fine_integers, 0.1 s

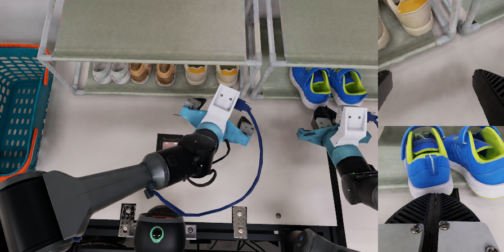R 329 -365 194, 84 -1 -54, -2 -100 -1, 0. L 317 -99 209, 60 -29 -75, -43 -90 0, 96. Camera 88 -18 846, 29 0 -96, 3 -100 0
32943,-36508,19380,27503,-331,15070,0,31682,-9918,20923,27282,-6139,10427,9553

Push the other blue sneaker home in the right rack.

32617,-36367,18976,27654,-344,14809,0,31677,-9926,20920,27280,-6139,10425,9652
